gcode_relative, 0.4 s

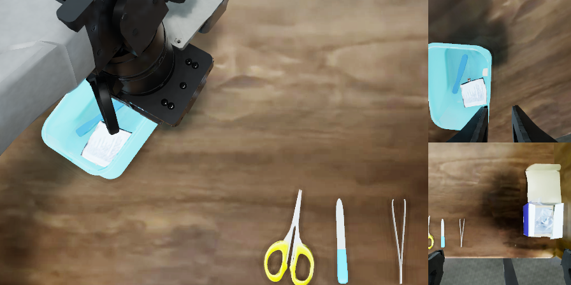R 275 -260 309, 46 -2 -89, -1 -100 2, 90. L 379 102 143, 14 1 -99, -48 -87 -8, 18. Camera 148 -2 700, 30 8 -95, 2 -100 -8

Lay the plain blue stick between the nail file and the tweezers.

T2 G91 G1 X23.9 Y37.5 Z4.1 A4.9 B3.7 C-7.6 S17.4
